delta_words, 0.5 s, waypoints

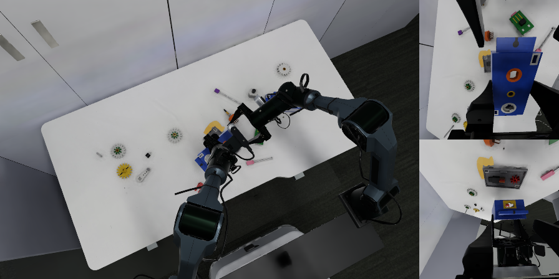R 126 1046 311, -62 71 -33, 67 26 -70, 83. L 62 1089 264, 3 93 36, 66 25 -71, 70. Camera 1229, 2 96 27, 100 -2 0

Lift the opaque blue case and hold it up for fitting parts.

R left 3 down 6 near 2 tipaway 0 open 1 L tipaway 0 close 16
